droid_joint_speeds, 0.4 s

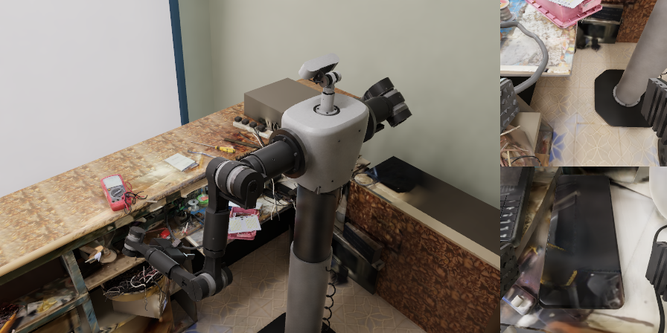R joints -50 59 -20 -96 -24 64 109, 405 -314 38, 76 12 -64, 17 -99 1, 79. L joints -79 -73 77 -98 -75 97 94, 326 420 115, 2 -83 -55, -100 -3 0, 79. Camera -866 1068 1458, 63 -53 -56, -64 -77 0

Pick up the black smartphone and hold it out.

[-0.04, 0.10, 0.04, 0.24, -0.02, -0.13, 0.04, 0.00, 0.00, 0.00, 0.00, 0.00, 0.00, 0.00, 0.00, 0.02]
